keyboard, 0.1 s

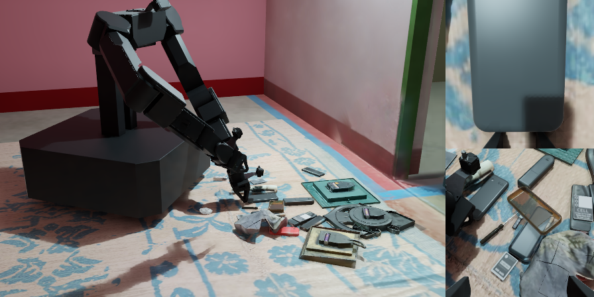R 57 648 1591, 54 64 55, 72 0 -70, 63. L 87 870 1795, 27 96 6, 20 0 -98, 21. Camera 883, 0 34 94, 100 0 0

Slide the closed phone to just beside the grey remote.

L> d1
